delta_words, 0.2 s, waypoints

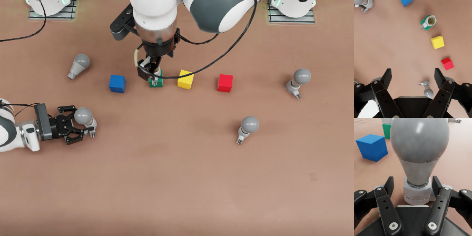R -314 1012 326, 89 31 33, 34 1 -94, 67. L -40 709 383, 0 100 0, 58 0 81, 83. Camera 1042, 1 95 31, 100 -1 0

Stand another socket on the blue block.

R right 7 up 5 near 5 cw 2 tipright 1 close 7 L open 1
